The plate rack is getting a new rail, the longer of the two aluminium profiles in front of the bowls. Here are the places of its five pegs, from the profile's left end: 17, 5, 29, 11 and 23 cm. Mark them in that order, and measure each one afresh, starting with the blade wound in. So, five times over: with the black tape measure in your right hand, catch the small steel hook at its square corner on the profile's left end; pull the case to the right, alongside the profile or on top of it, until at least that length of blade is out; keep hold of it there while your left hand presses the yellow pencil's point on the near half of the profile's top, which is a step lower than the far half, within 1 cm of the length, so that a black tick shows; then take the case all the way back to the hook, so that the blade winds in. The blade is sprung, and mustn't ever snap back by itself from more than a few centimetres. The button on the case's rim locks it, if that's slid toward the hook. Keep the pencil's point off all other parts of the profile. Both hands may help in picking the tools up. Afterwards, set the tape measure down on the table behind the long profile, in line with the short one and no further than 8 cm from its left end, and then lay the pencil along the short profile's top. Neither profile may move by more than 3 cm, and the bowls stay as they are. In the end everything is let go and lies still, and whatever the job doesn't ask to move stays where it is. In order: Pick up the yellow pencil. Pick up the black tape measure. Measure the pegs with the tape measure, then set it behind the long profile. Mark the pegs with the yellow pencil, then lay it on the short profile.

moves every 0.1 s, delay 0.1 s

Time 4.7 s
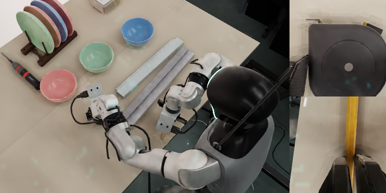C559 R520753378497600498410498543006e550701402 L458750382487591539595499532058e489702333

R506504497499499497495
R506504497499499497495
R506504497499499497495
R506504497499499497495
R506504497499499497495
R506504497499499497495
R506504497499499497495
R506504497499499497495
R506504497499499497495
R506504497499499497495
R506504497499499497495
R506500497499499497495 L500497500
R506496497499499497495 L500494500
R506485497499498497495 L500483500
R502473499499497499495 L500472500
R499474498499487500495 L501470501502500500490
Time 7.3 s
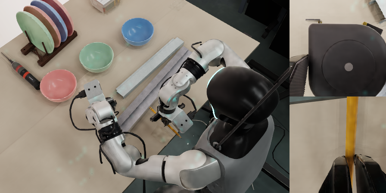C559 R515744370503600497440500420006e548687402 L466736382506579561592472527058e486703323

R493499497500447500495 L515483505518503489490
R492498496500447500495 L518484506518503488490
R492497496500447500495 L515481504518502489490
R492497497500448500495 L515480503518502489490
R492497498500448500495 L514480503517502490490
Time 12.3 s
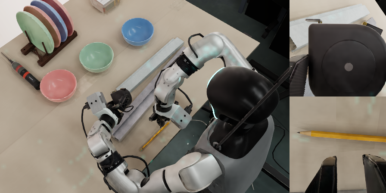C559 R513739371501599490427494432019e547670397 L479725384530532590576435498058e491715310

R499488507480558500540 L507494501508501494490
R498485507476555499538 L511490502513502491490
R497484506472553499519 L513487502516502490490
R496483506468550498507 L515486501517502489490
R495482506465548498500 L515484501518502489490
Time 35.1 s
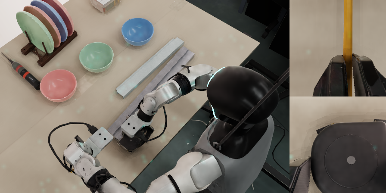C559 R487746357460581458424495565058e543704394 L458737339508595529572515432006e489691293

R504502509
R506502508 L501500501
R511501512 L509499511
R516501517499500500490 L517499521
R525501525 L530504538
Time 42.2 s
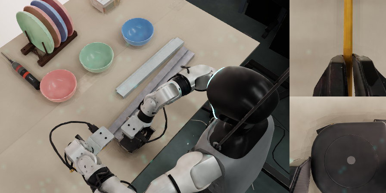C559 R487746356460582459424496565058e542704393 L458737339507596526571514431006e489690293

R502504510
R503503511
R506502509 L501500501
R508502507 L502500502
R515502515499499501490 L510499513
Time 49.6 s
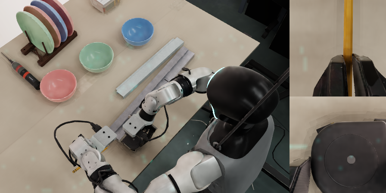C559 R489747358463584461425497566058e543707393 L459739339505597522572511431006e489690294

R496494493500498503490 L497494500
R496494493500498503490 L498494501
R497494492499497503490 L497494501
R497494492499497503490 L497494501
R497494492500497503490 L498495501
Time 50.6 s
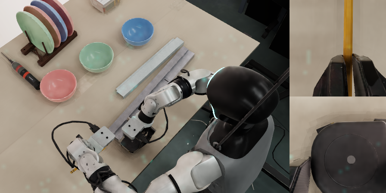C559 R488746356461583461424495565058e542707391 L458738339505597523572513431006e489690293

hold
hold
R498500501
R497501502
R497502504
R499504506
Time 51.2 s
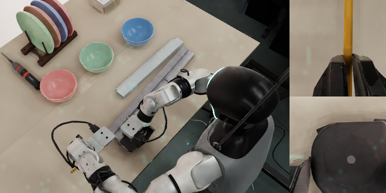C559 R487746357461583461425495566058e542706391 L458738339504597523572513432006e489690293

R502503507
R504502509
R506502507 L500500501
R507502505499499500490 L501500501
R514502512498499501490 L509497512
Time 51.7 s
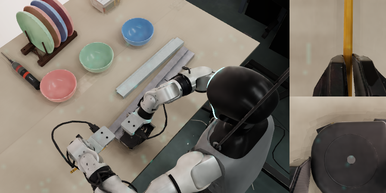C559 R488746360460583461424495565058e546706395 L458738339504597524572513432006e489690294

R521501518 L518495523
R533500532498499501490 L533497542
R541498541497499501490 L545502555
R543498542497498501490 L548510557
R539497537497497501490 L543516552498497501495
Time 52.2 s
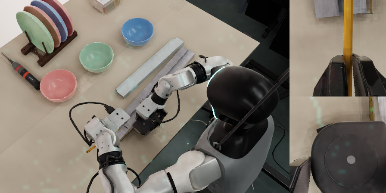C559 R501746377459581459425495566058e559706404 L473736360506596526570514430006e486693302

R525498523497497502490 L527516533497497502495
R515499514 L513512518498497503495
R506499504 L502506505498498503495
R504501504 L501503503
R502502503 L500500502
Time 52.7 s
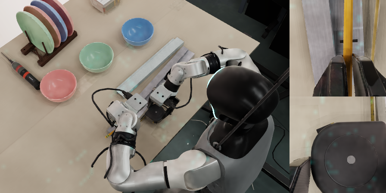C559 R508745383458579455423495563058e570703409 L480741368505597523572513432006e484698314

R503502504 L500500502
R503503504 L500500502
R503503504 L500500502
R502502503
R501501502
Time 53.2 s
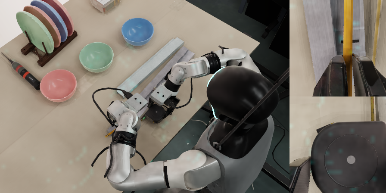C559 R508745383458579455423495563058e571703409 L480741369504597523572513432006e484698314

hold
hold
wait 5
L500505500
L499509501
L499511500
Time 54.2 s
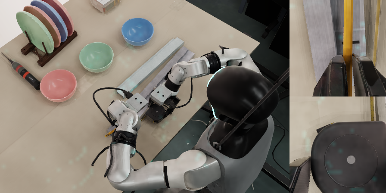C559 R508745384458579455423495564058e571703409 L481742369504597523571514431006e484698314

L499510500
L499506499
L500504499
L500503498
L500503498
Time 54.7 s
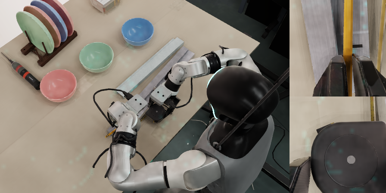C559 R508745384458579455423495564058e571703409 L480744370503597524571514431006e485699314

L500503498
L500503498
L500503498
L500503498
L501502498
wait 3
L499496498
L499491498498499501495
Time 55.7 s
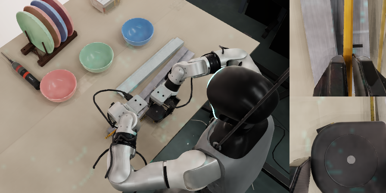C559 R508745384458579455423495564058e570703409 L480744369503597524571514432006e485699314

R497500496 L496485494
R494500492 L492480492499500503495
R481500477502501499490 L480480477
R469499464503501498490 L470479465
R463501454503501497490 L463484455503502500495
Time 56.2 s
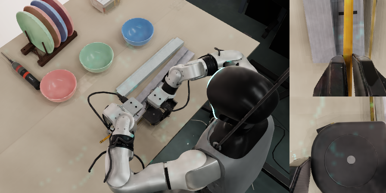C559 R502745375458579456423495564058e563705405 L473739358500598518573512433006e485694308

R463504457504503496490 L463487456504503500495
R467505464504503496490 L467493463504503500495
R471505471504502496490 L471496471505503501495
R481504481503502498490 L480498483504503501495
R489502485 L485497489504502501495
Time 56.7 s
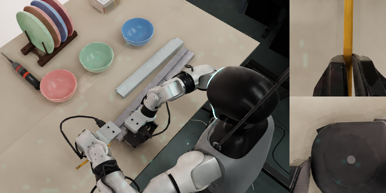C559 R489746358462583459424497565058e545706394 L459739339502598518573511432006e489690294

R496500492 L492495498504501501495
R499498493 L495495500503500501495
R499497495 L497495503
R499496494500498502490 L497495503
R499497494 L498495503
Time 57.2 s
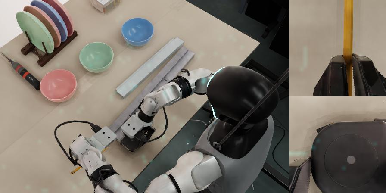C559 R488747357462584461425496566058e542707391 L458739338502598519571512431006e489689293

R499497494 L498495503
R499498494 L498496503
R499498496 L499497502
R499499497 L499498501
R500499498
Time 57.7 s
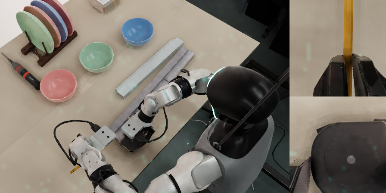C559 R488746357461584461425496566058e542707391 L458738339501598520572513431006e489689293

hold
hold
hold
hold
R498501502
R497502503
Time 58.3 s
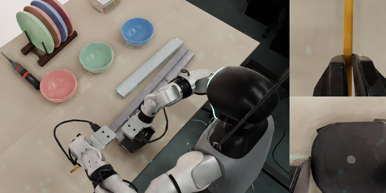C559 R488746356461583461424496565058e542707391 L458737339501598521572514431006e489689293

R497502506
R498502507
R500501508
R502500509
R505500508 L501500501
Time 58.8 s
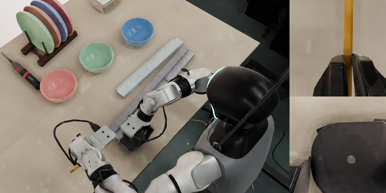C559 R487747358461583461425495566058e543706392 L458737339501598521572514432006e489689293

R507499507 L501500502
R514499513499499501490 L510499512
R520499520498500501490 L518498522
R533499535497499501490 L534498542
R542497545496499501490 L544498554
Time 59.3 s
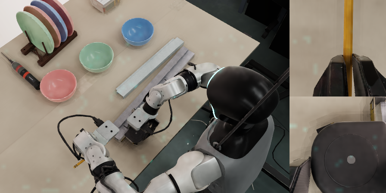C559 R493746365459582460424494565058e550706398 L461736345501597522572515432006e488690297

R549496552496498502490 L552501561
R549495552496497503490 L552504561497498501495
R548495554497496503490 L552509562497497501495
R547495558499497503490 L552513563497497501495
R541495552499498503490 L542515555497496502495e521503569
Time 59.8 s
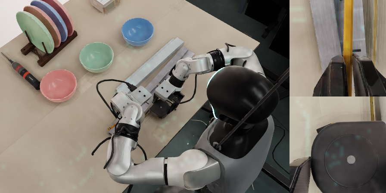C559 R514746391459579455424497565058e576702410 L486736375504597523569514429006e485695321

R537497550 L534514550498496503495e527501559
R524497535 L520511531498496502495
R516498524 L511508518498498502495
R508499513 L500503507499498502495
R506500509 L501501504
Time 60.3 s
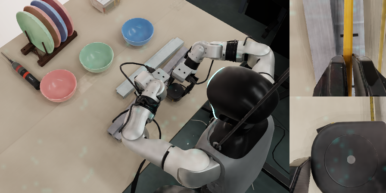C559 R526745405458577453421495562058e587698409 L498741392502598520572512432006e493697341

R504500507 L501500502
R504500507 L502499502
R504500507 L502499502
R504500507 L502499502
R503501505 L502499501
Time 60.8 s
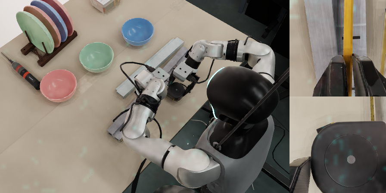C559 R526745406458578453422495562058e588698409 L498741393502598520573513432006e493697342

R502501503
R501501502
hold
hold
hold
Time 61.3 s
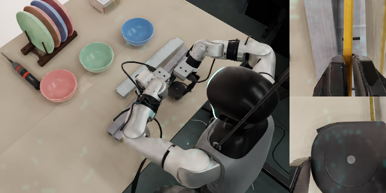C559 R527745407457578454423495563058e588697409 L498741393501598520572514432006e493697342

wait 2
L499505500
L499510500
L499512500
L498510500
L498506500
L499504500
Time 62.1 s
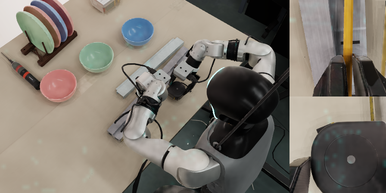C559 R527745407458578454423495563058e588697409 L498743393501598520571514431006e494699342

L499503499
L499503499
L499503499
L499503499
L499503498
L500503498
L500502499
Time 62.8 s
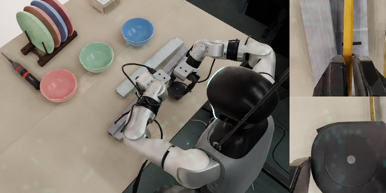C559 R527745407458578454423495563058e588697409 L498744393500598521571514431006e494699342

hold
hold
hold
L500495499
L499489498498499501495
R496499494 L494485492498499502495
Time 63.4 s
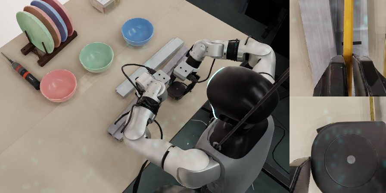C559 R527745407457578454423495563058e587698409 L498743392501598519572512432006e492698340

R491499489 L489483488499500503495
R477499470 L476484469
R464499454500499500490 L468484456
R457499442501500498490 L461487445
R455500439502501497490 L464488444501505499495
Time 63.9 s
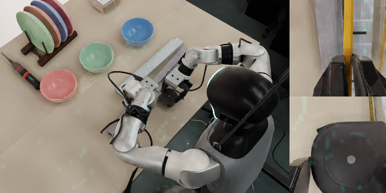C559 R517745396457578455423494564058e581700409 L485739378497599516575513435006e487694329

R456502438502501496490 L460490443502504500495
R457503441503502495490 L461491446503506500495
R458504446504503495490 L463494449503506499495
R459505451505503495490 L462496453504505500495
R467505464504503496490 L468497464504504500495
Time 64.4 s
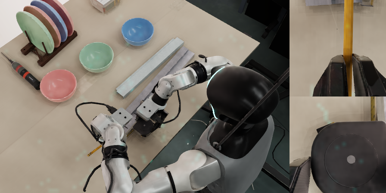C559 R494744365460581458423495564058e553706401 L465738347499599514574510433006e486690300

R473504472504502497490 L473498472504504500495
R482501483503501499490 L481495483504503500495
R489498488 L485493486503501501495
R495487494 L487488488
R497477494 L487486487
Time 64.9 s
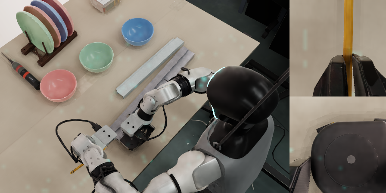C559 R488746358462584462426497567058e542705392 L457737337499599516572512431006e489687294

R495474498499501502490 L488485488
R494476502498505502490 L490486490
R486485519498519503490 L493489494
R477490535498532505490 L496492498
R470497547496542506490 L498494501
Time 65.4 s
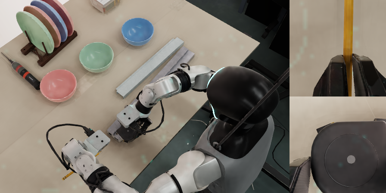C559 R484738364454583468438496578058e541703391 L454734332499599516572512431006e490686293

R467499556497547506490 L498494501
R466501561498549506490 L498494501
R468504561498549505490 L498494501
R474508549499539505490 L499496501
R479509538500529505490 L499498501
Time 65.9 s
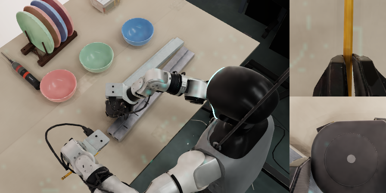C559 R473742387440580503505499600058e538708383 L453733332499599517572513432006e490686292

R485511518502514505490
R488512506503505504490
R490506498504499504490
R492503496504498503490
R494499495503497502490 Le500495501
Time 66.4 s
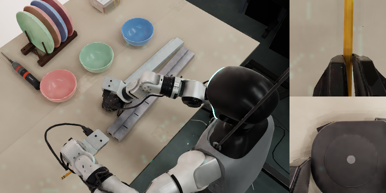C559 R469749395440578516526501596058e536706380 L453732333499598518572513432006e490685292

R495499495503497501490 Le500495501
R496498494503497501490 L502504497
R496498495503497501490 L502505496
R496498495503497501490
R496498494503497501490
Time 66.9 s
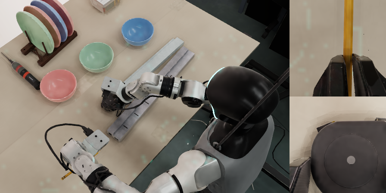C559 R469749395439578516527501596058e536706380 L453733332499598517572513432006e490684293

R496498495503497501490
R496498495503497501490
R497498494503497501490
R497498494503497501490
R497498494503497501490
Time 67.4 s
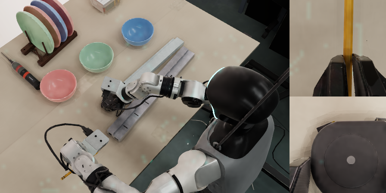C559 R469749395439578516527501596058e536706380 L453732332499598518572513432006e490684293

R497498494502496500490
R497498494502496500490
R497498494502497500515
R497498495501498501515
R497498497501499501512
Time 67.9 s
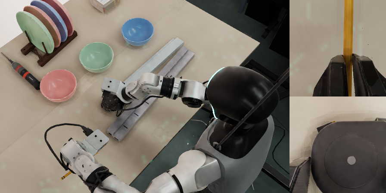C559 R469749394439578516525499597064e536706380 L453732332499598518572513432006e490684293

R497496499
R498496501
R498497501
R498497501
R499498501
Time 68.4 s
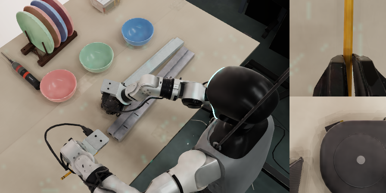C559 R468749393439577516524499597071e535706380 L453732332499598518572513432006e490684293

hold
R501492501
R501484500
R501477500
R500475501
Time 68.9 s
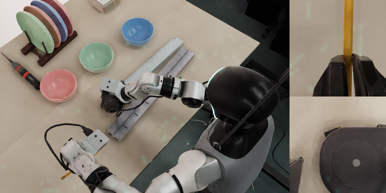C559 R468745394438577517524497597071e535705380 L453732332499598518572513432006e490684293

R506481514498504500500 L503500508502500500495
R511487528498508500500 L507499516503501500495
R523487548498514500500 L517498537507502501495
R534487561498517499500 L525497555511503501495
R545486565498519500500 L530497567513503502495
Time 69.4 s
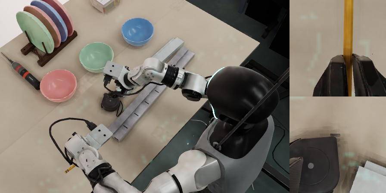C559 R473737407441577525535497594071e537703385 L456732340498597523571517432006e489685295

R552488561498520500500 L531498570514502502495
R560490553498520500500 L531500571514502503495
R565489548498520501500 L530502570514501503495
R571491539498520501500 L528504569514501504495
R576491534499521501500 L528506570514502504495
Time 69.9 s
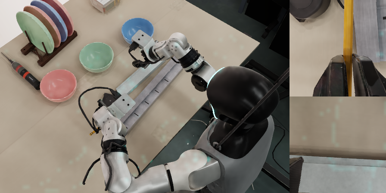C559 R502732437456577545567495574071e550709397 L473734376499589545567534434006e485692310

R564493515497515503500 L526508569514501504495
R553493505498512504500 L524510569515500505495
R533495501498507504500 L522512569515500505495
R516497498498503503500 L522514569515501505495
R502499496498500502500 L518515561513500505495
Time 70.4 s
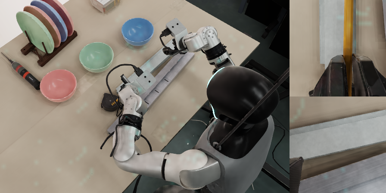C559 R524730442464577553580497560071e565713403 L486739405498579562563548440006e488701330

R504501500 L515514552511500505495
R503502500 L509513534507501504495
R503502501e513496505 L500512518504501504495
R503502501e516495506 L499509509502501503495
R503503500 L503509506501502502495
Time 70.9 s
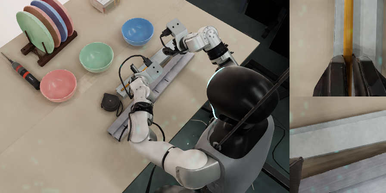C559 R525729443464576554581496559071e568712405 L490746422495571570562557446006e498707343

R499503497 L505505504
L504501502
R503500502e511494504 L505499502
R502500501e510495504 L505499502
L505498503501502502514
